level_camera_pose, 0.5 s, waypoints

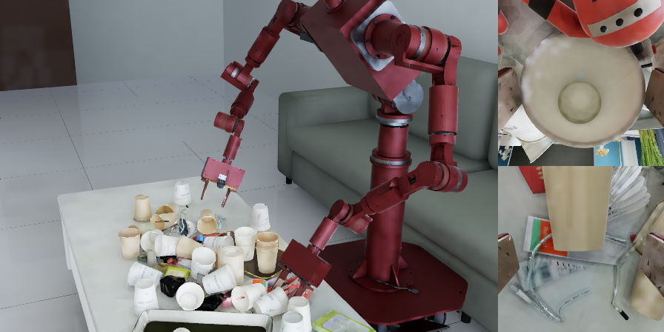R -131 851 1970, -34 88 -33, -92 -39 -8, 74. L 100 904 1428, -54 78 -31, 52 3 -85, 74. Camera 955, 0 34 94, 100 0 0
R467713742466588467408461492074 L525726607446578469552503415074

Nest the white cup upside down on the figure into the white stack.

R468713742466588467408461492074 L523729606445578469552503415068
